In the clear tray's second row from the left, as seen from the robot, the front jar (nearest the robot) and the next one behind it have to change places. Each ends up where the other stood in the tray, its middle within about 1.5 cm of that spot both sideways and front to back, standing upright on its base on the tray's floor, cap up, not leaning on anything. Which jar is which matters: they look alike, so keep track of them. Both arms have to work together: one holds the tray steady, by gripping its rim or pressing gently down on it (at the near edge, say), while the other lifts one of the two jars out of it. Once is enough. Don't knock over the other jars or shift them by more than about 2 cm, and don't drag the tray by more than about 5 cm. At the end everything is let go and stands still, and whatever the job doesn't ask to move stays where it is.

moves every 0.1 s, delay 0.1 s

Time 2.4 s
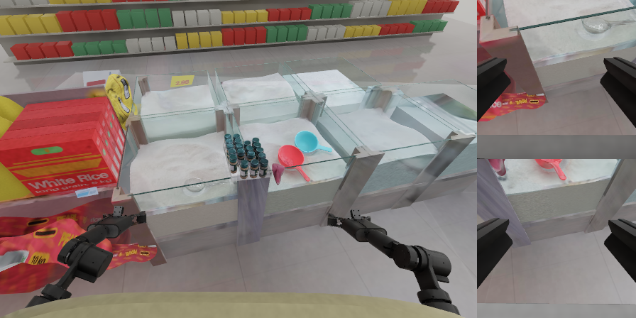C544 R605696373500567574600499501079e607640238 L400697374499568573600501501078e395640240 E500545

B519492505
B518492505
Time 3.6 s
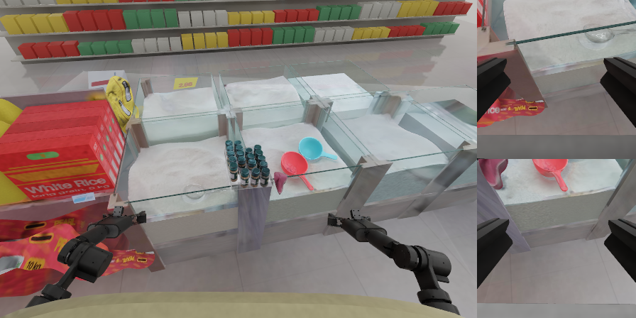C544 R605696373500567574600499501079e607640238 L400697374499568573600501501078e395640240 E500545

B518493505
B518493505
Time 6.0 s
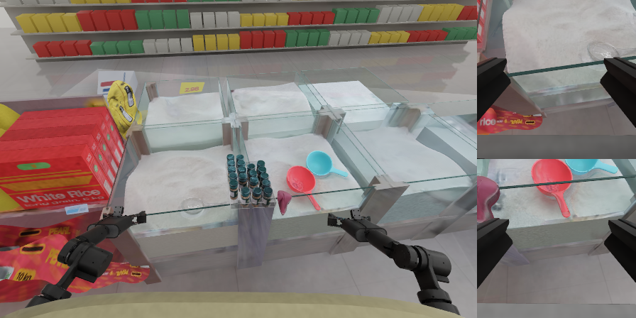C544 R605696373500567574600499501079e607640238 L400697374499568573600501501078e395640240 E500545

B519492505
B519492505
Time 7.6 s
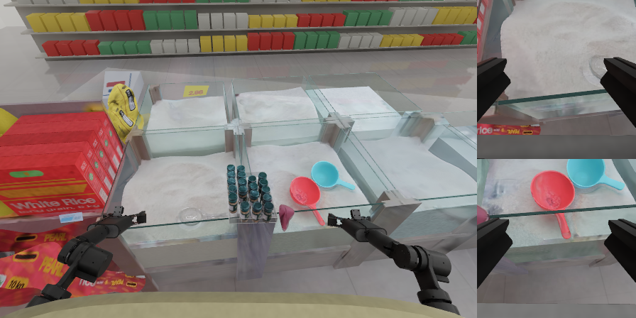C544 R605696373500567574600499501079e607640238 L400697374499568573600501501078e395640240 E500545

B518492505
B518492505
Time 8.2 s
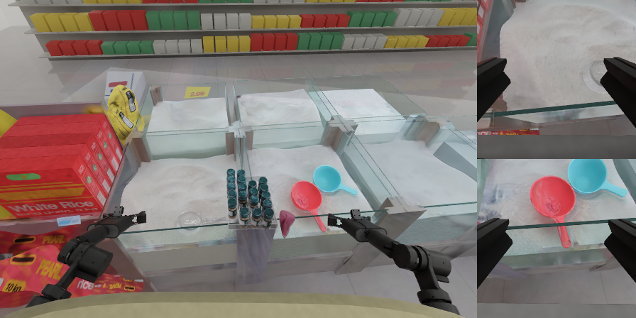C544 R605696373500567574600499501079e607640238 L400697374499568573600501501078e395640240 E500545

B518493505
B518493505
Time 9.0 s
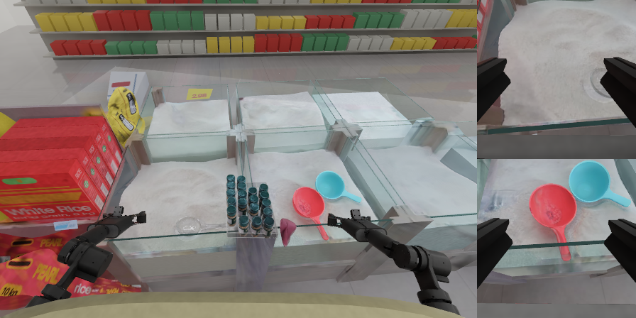C544 R605696373500567574600499501079e607640238 L400697374499568573600501501078e395640240 E500545

B518492505
B518492505
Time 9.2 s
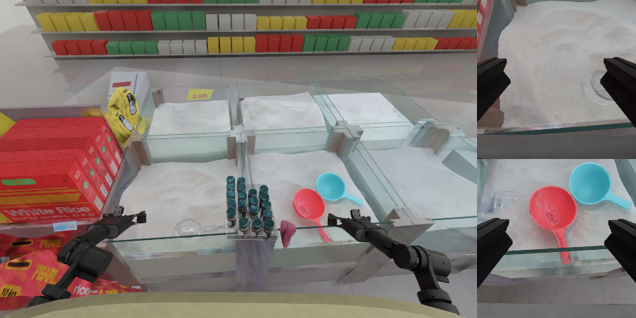C544 R605696373500567574600499501079e607640238 L400697374499568573600501501078e395640240 E500545

B518492505
B518492505
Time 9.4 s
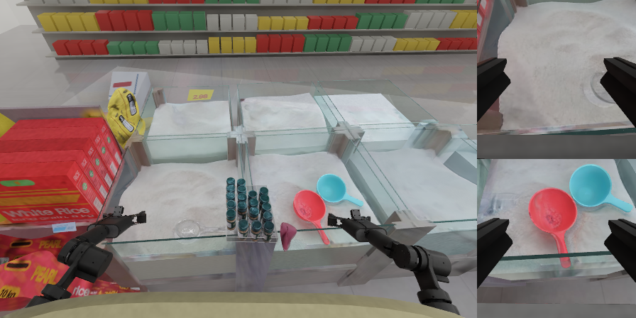C544 R605696373500567574600499501079e607640238 L400697374499568573600501501078e395640240 E500545

B519492505
B519492505
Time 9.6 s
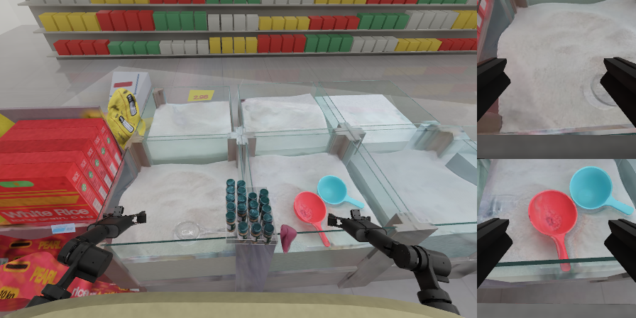C544 R605696373500567574600499501079e607640238 L400697374499568573600501501078e395640240 E500545

B519493505
B518493505
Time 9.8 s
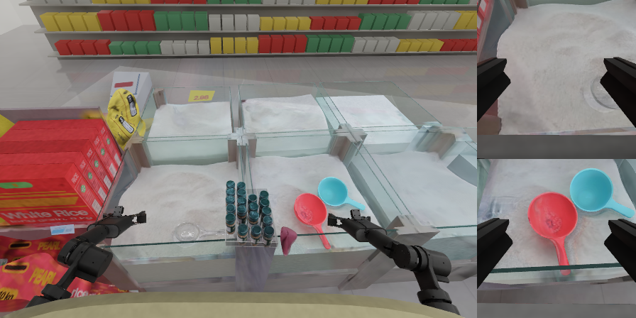C544 R605696373500567574600499501079e607640238 L400697374499568573600501501078e395640240 E500545

B518493505
B518492505
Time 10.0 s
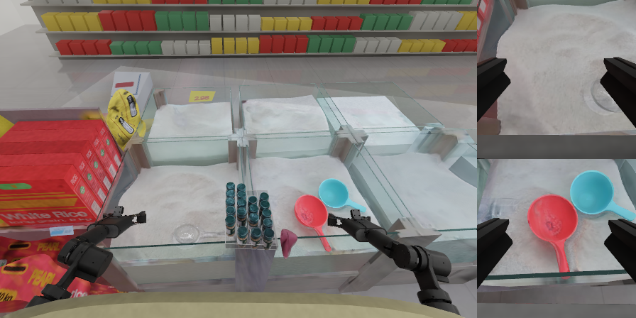C544 R605696373500567574600499501079e607640238 L400697374499568573600501501078e395640240 E500545

B518492505
B518492505
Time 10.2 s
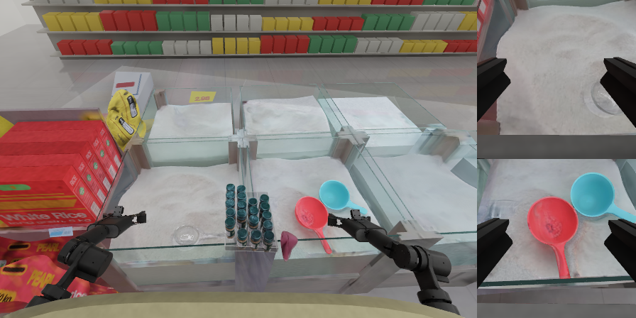C544 R605696373500567574600499501079e607640238 L400697374499568573600501501078e395640240 E500545

B518492505
B518492505
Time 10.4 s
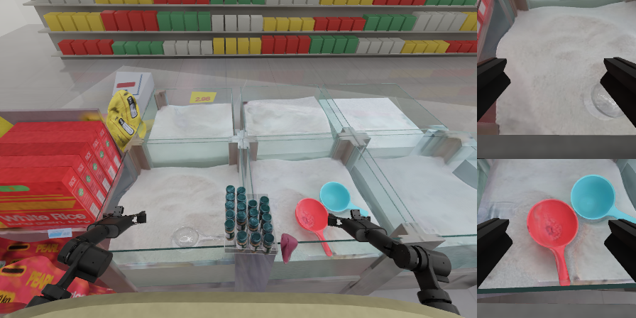C544 R605696373500567574600499501079e607640238 L400697374499568573600501501078e395640240 E500545

B518492505
B514494504
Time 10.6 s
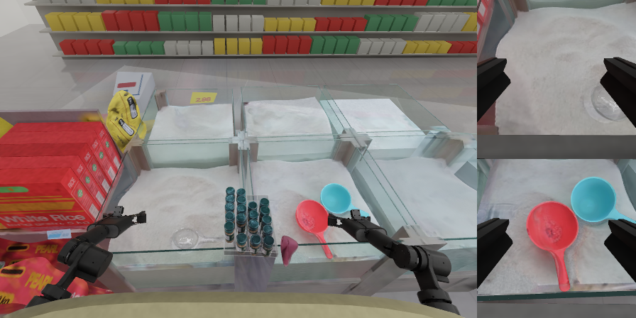C544 R605696373500567574600499501079e607640238 L400697374499568573600501501078e395640240 E500545

B509496502
B505497501
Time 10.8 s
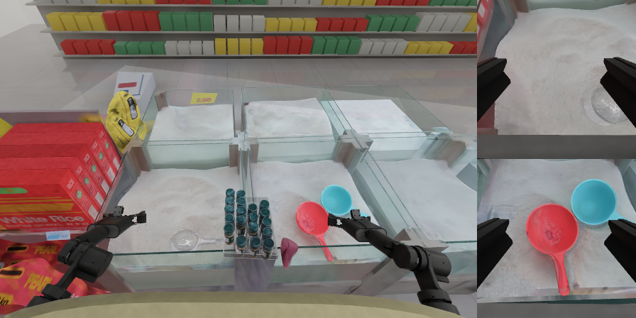C544 R605696373500567574600499501079e607640238 L400697374499568573600501501078e395640240 E500545

hold
hold
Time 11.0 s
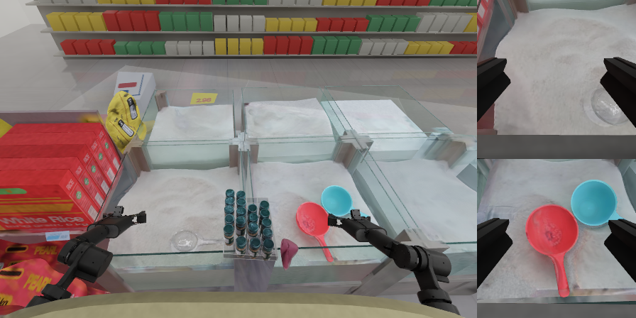C544 R605696373500567574600499501079e607640238 L400697374499568573600501501078e395640240 E500545

hold
hold
R494499498500498500479 L505499498500503500460
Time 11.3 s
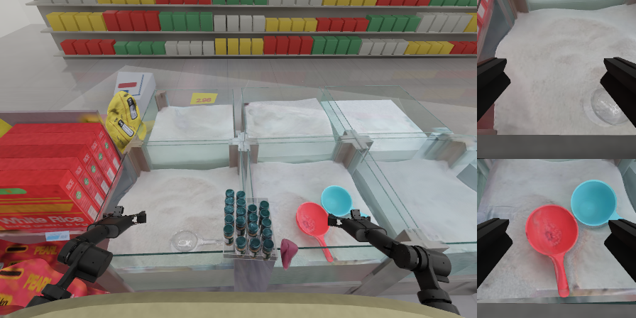C544 R605696373500567574600499501079e607640238 L400697374499568573600501501078e395640240 E500545

R488497497500497500479 L510499495500505500460
R475492493500493500485 L522498491499511501460
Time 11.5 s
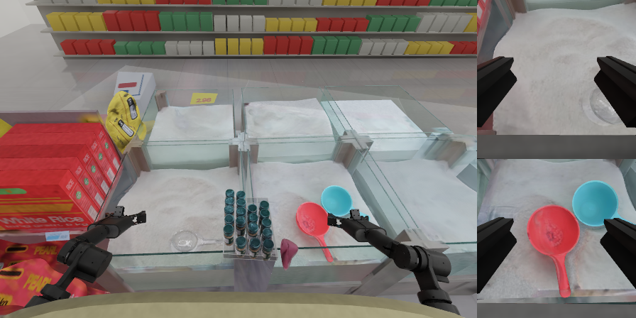C544 R603695373499567575600499502055e607640237 L401696374501568574600501497050e392639240 E500545

R464488489499489500500 L533497487498517501478
R453486485499485500500 L543495482498522501500
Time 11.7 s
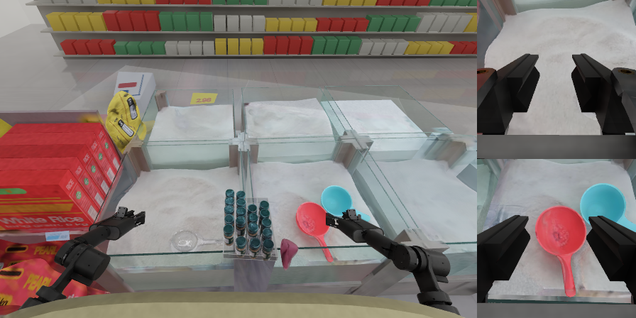C544 R597694371494567574600499508054e608639237 L407696372507568573599502488027e389639239 E500545

R446483484499483499500 L550495479498526501500
R443484483499483499500 L553495477498527501500
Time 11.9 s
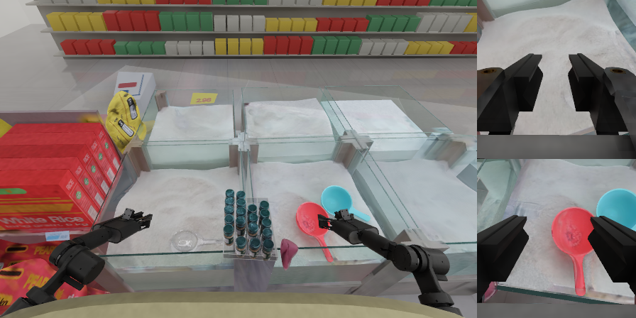C544 R586690368486567572598499520055e610639236 L417695368519570569596503471025e381637240 E500545

R442485483499483500500 L553495477498527502500
R441487482499483500500 L553493478498528502500
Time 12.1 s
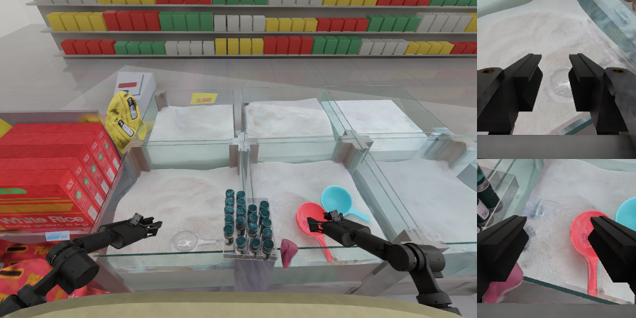C544 R571687363475568569594499535055e611639237 L431695361535572560585503447025e370633245 E500545

R441489483499482500500 L553493478498528501500
R441493483499482500500 L552493479498527501500
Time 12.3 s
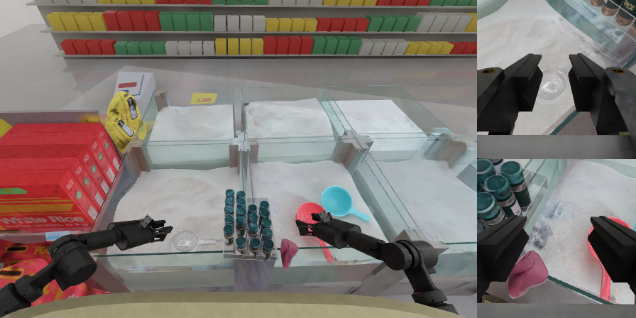C544 R558684360466569564588499547055e611639239 L443693356546573551572503430025e365629252 E500545

R441494483500482500500 L553493479498527501500
R440498482499482500500 L553493479498527501500
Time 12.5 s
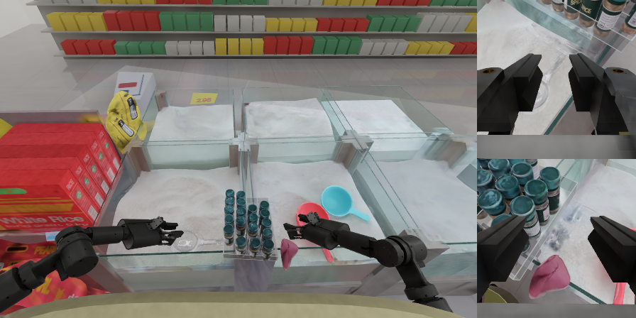C544 R549683357460569560583499556055e611638242 L452692352553573542560502420025e362626259 E500545

R440500482499482500500 L553492479498527501500
R440502482499482500500 L553492479498527502500
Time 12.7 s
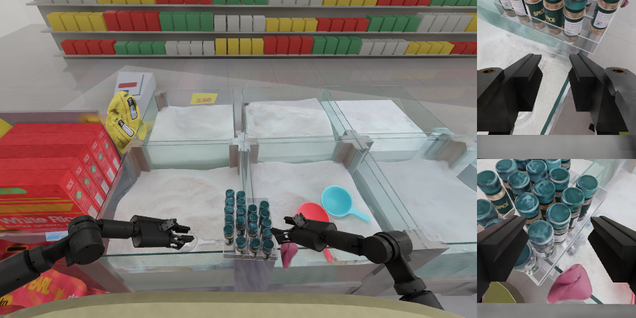C544 R533683352451570552572499569055e608638246 L466690346561575526537502407025e364621273 E500545

R440504483499483500500 L553492479498526501500
R448504486499485500500 L546492483498522501500
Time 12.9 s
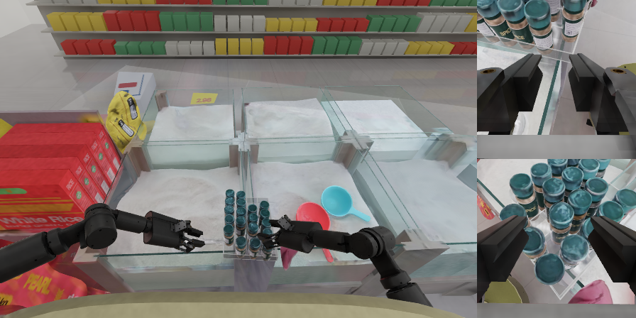C544 R523684350446570547565500576055e605638250 L474689342563576516523501403025e367619280 E500545

R455503487500487500500 L538493485498519501500e539501523
R470502491500491500500 L526495490499513500500e533507509
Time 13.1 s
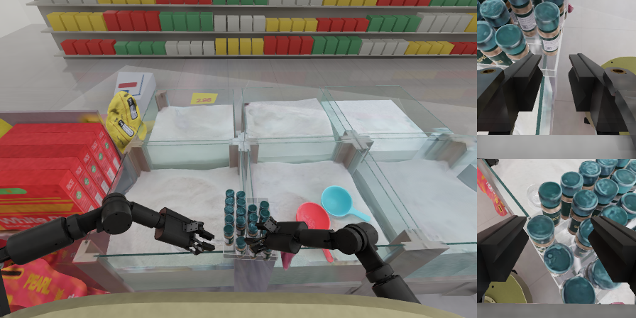C544 R511686346441571539554500584055e601637254 L485687339564577503503501400025e376617288 E500545

R481501494500495500500 L518497493499507500500
R492500499 L507500497500503500500
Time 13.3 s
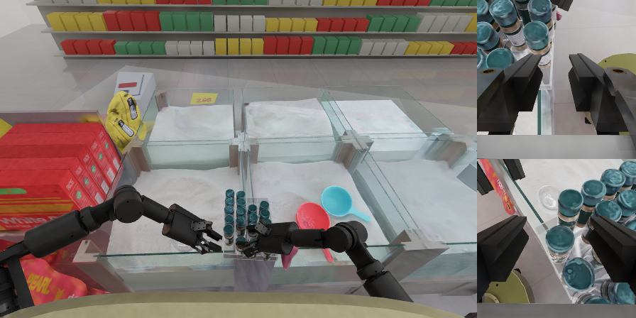C544 R507686344439571536551500586055e599636256 L488687336564577498498499400025e381618289 E500545

R498500500 L502499499
L500500500
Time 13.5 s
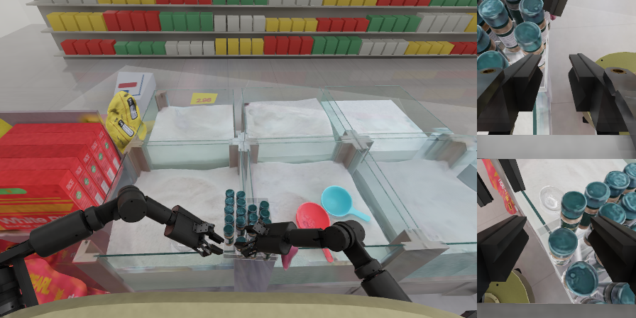C544 R506686344439571536550500586055e599636256 L489687336564577498497499400025e382618290 E500545

hold
hold
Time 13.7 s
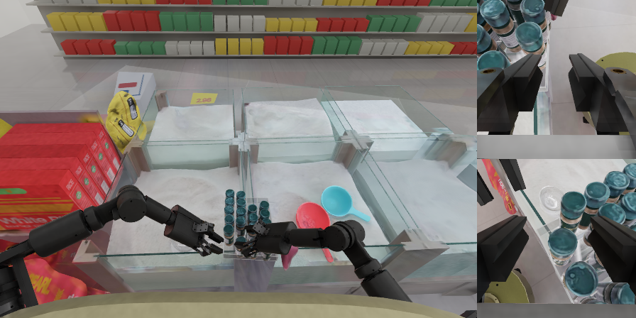C544 R506686344439571536550500586055e599636256 L489687336564577498497499400025e382618290 E500545

R499503501 L502506500
R499507502 L504511502
R498512505499499500500 L509524504
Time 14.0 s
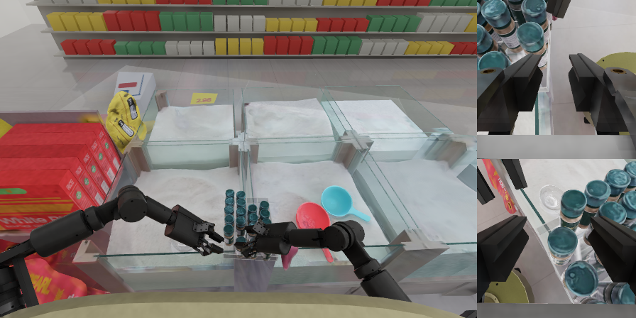C544 R506687345439571536550500586055e598636257 L490689337564576498497500400025e383619290 E500545

R498515506 L513535505e530513494
R498514506 L515539505499500501500e535513494
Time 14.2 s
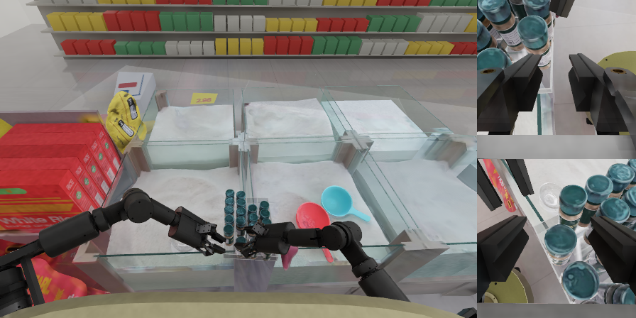C544 R505691346439571534549500587055e598636258 L492696339564576499497501400025e389621289 E500545

R498514504 L516541504
R499513502 L511535503
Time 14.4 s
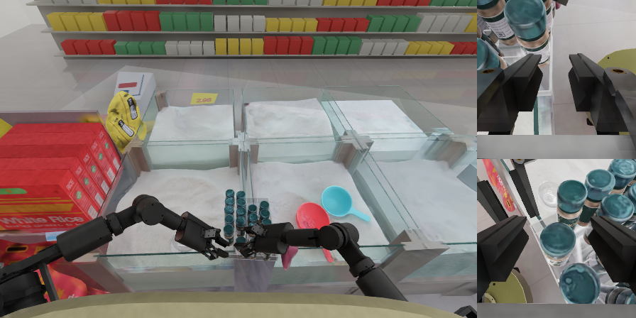C544 R505694347439571534550501587055e597636258 L495706339563577497496500400025e395623288 E500545

R500512500 L505530501
R500509500 L502521501
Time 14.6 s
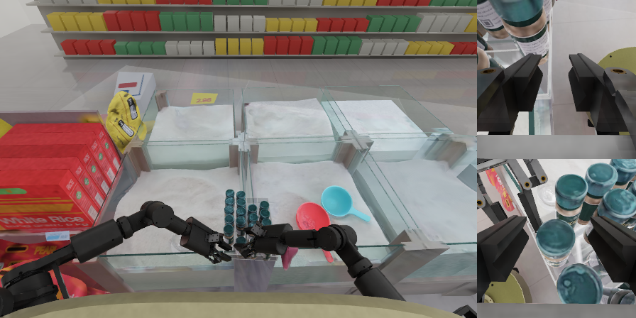C544 R505696347439571535550500587055e597636258 L496713339563577497496499400025e399623288 E500545

R499507500 L502514500
R499504500500499500495 L501507500499499499495
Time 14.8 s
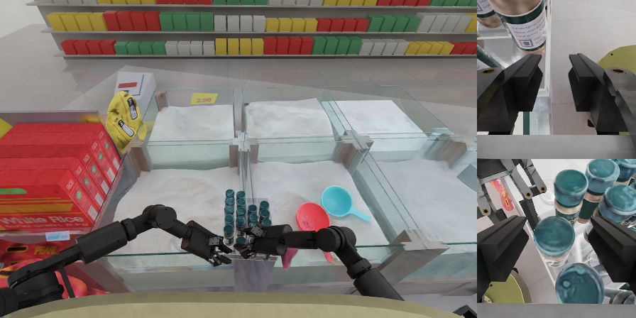C544 R505697347439571535550500587055e597636258 L496716339564577497496499400025e401623288 E500545

R500502500500499500495 L500502500499499500495
R500501499500500500495 L500500500500500500495
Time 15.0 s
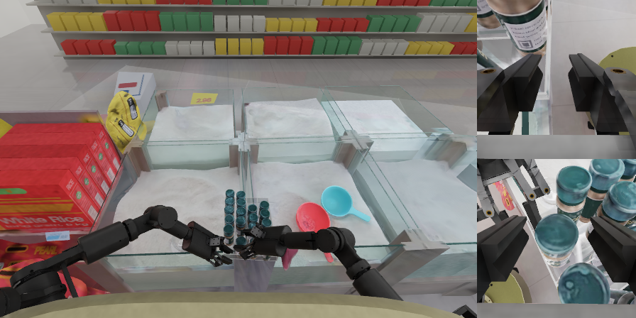C544 R505698347438571534549501587053e597636258 L496716339564577497497498400023e402623288 E500545

R500500500500500500490 L500501500501500500490
R500500500500500500490 L500501500500500500490
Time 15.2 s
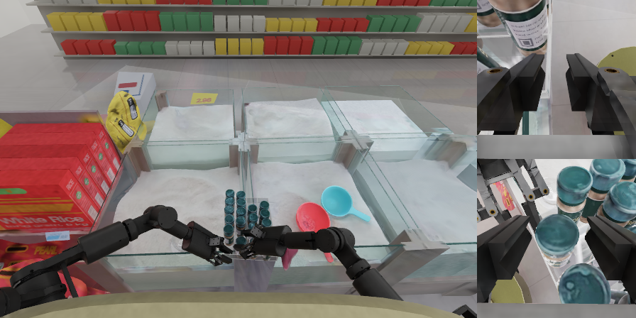C544 R505698347438571534549501587049e597636258 L496716339564577497497499400019e402623288 E500545

R500500500500500500490 L500500500500500500492
R500501500500500500490 L500500500500500500495
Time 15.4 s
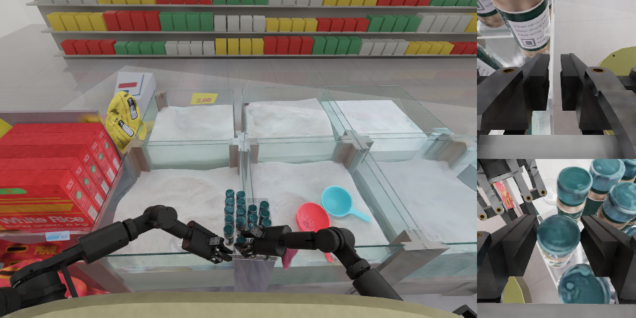C544 R505698347438571534549501587039e597636258 L496716339564577498497499400009e402623288 E500545

R500500500500500500495 L500500500500500500495
R500500500500500500495 L500500500500500500495
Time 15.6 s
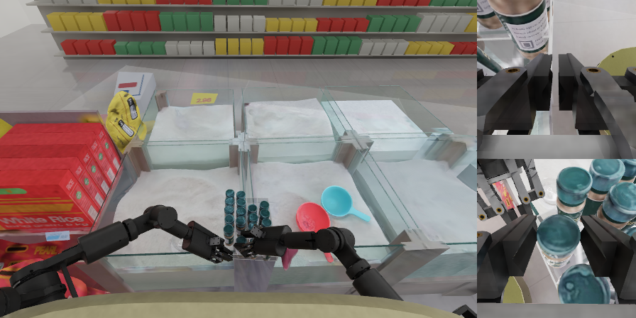C544 R505698347438571534549501587039e597636258 L496716339564577497497499400004e402623288 E500545

R500500500500500500495
R500500500500500500505
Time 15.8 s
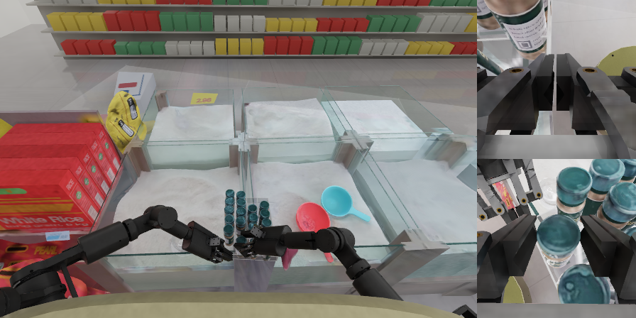C544 R505698347438571534549501587039e597636258 L496716339564577497496499400002e402623288 E500545

R500495500
R500489500 L500500500500500500505
R500476501
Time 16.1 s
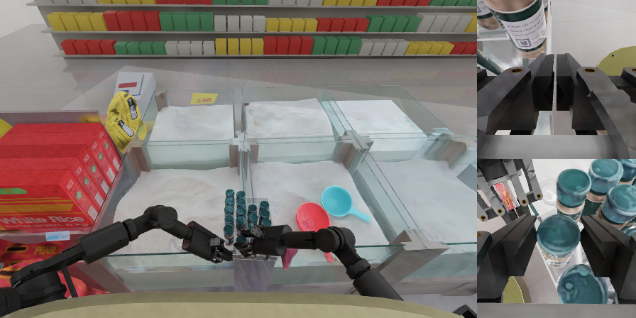C544 R505696347438571534549500587039e597636258 L496716339564577497496499400002e402623288 E500545

R500465501
R500456502
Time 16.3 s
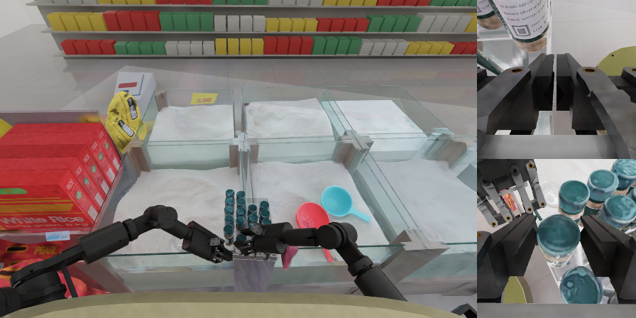C544 R504691347438571534549501587039e597636259 L496716339564577497496499400002e402623288 E500545

R500452503
R501451504
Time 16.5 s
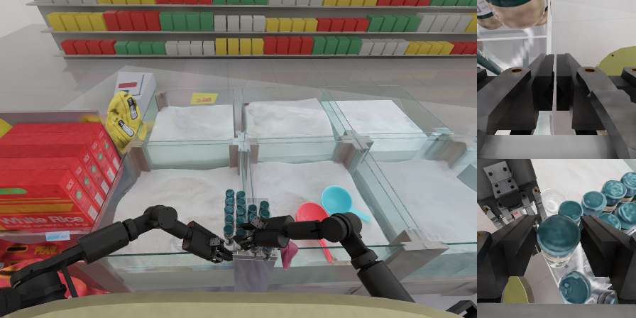C544 R504678347438571534549501587039e597635262 L496716339564577497496499400002e402623288 E500545

R502451504
R516466513
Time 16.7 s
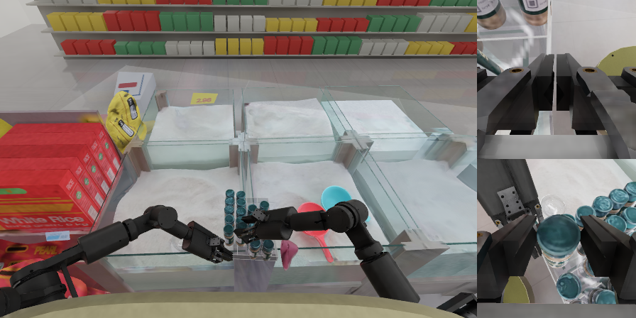C544 R505668348438571534549501587039e598633266 L496716339564577497496499400002e402623288 E500545

R529481522
R537494526
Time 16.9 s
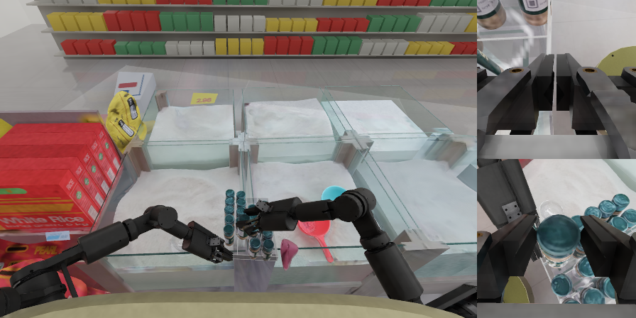C544 R511664352438571534549501587039e600632269 L496716339564577497496499400002e402623288 E500545

R537499526
R536501525 L500499500500500500520
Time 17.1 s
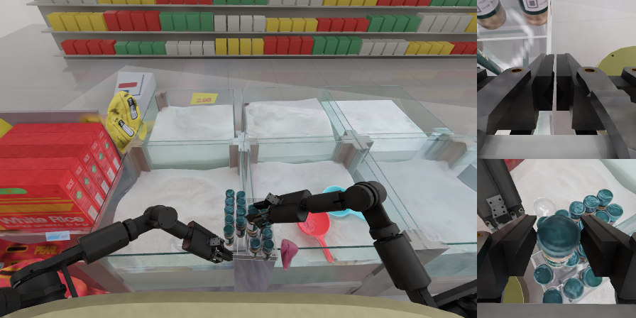C544 R518664357438571534549500587039e604630272 L496716339564577497496499400002e402623288 E500545

R532501523 L501498500500500500520
R522500516 L499494500500500500517
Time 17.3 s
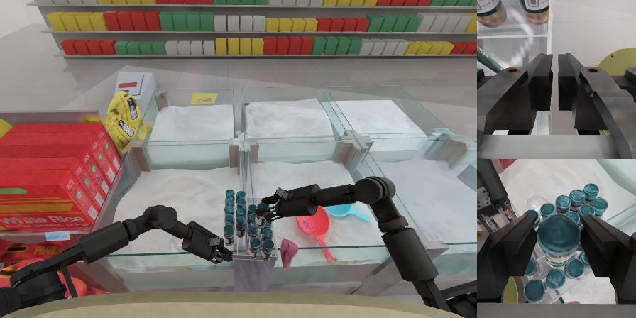C544 R524664361438571534549500587039e607629274 L496716339564577497498498400011e402623288 E500545

R514500510 L500488500500500500506
R506500504 L498475500
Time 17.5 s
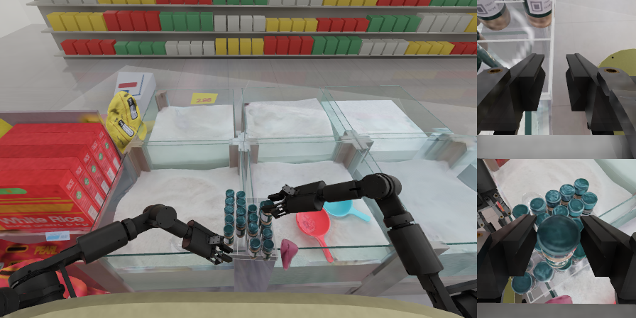C544 R528664364438571534549500587039e609628275 L496713340564577498499498400020e400623288 E500545

R502499501 L498463500
L498457503501499500535
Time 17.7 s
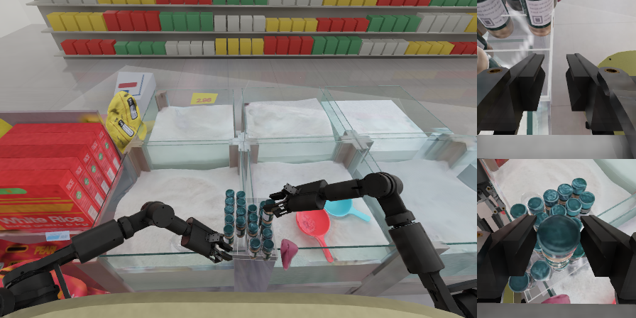C544 R529664365439571534549500587039e610628276 L496706339564577497499498400020e397623288 E500545

L499453507501497499535
L506463521502487498526
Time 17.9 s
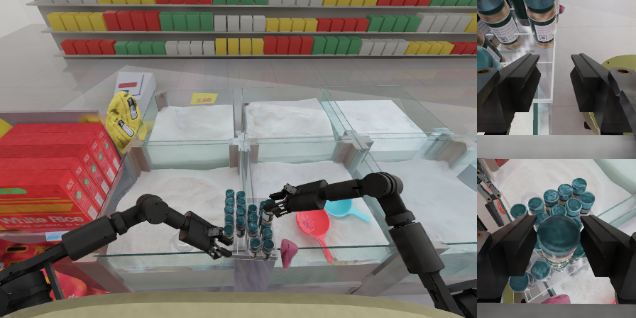C544 R529664365439571534549500587039e610628276 L496695340565576499502498400047e394622289 E500545

L513475534502478497508e510513486
L517490538503476497500e523517481
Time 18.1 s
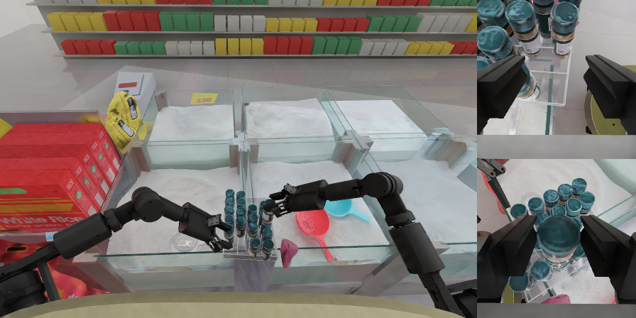C544 R529664365438571534549500587039e610628276 L498689349565575511518499402053e395624287 E500545

L519500540503475497500
L518504537502477497500
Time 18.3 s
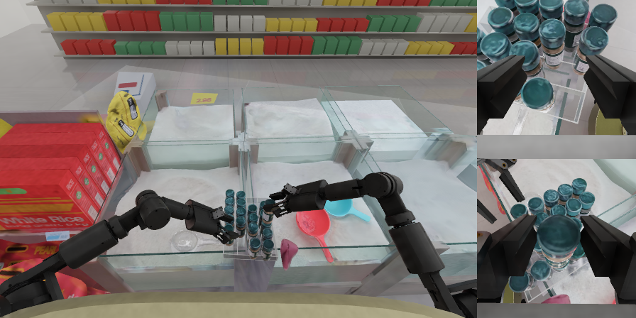C544 R529664365438571534549500587039e610628276 L501689355564574522533500406053e399626284 E500545

L516503534502479497500
L511501523502485498500
